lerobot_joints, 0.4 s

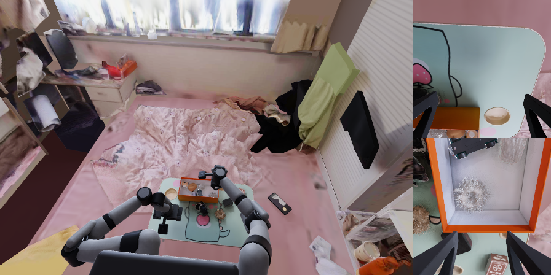R joints -43 10 -44 -75 -43 40 -88, 554 -52 116, -1 6 -100, 100 -1 -1, 50. L joints -11 76 -14 -141 -27 -48 -87, 315 177 163, 3 1 -100, 0 100 1, 89. Camera -122 -30 1197, 71 4 -71, 7 -100 2
{"right_j1.pos": -43.3, "right_j2.pos": 10.1, "right_j3.pos": -43.6, "right_j4.pos": -74.9, "right_j5.pos": -43.3, "right_j6.pos": 39.8, "right_j7.pos": -87.6, "right_grip.pos": 55, "left_j1.pos": -10.5, "left_j2.pos": 75.8, "left_j3.pos": -13.7, "left_j4.pos": -141.3, "left_j5.pos": -27.3, "left_j6.pos": -47.9, "left_j7.pos": -87.2, "left_grip.pos": 99}

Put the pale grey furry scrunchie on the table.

{"right_j1.pos": -44.1, "right_j2.pos": 7.0, "right_j3.pos": -45.3, "right_j4.pos": -68.3, "right_j5.pos": -39.3, "right_j6.pos": 37.4, "right_j7.pos": -83.6, "right_grip.pos": 55, "left_j1.pos": -10.5, "left_j2.pos": 75.7, "left_j3.pos": -13.9, "left_j4.pos": -141.7, "left_j5.pos": -27.3, "left_j6.pos": -47.5, "left_j7.pos": -87.4, "left_grip.pos": 99}
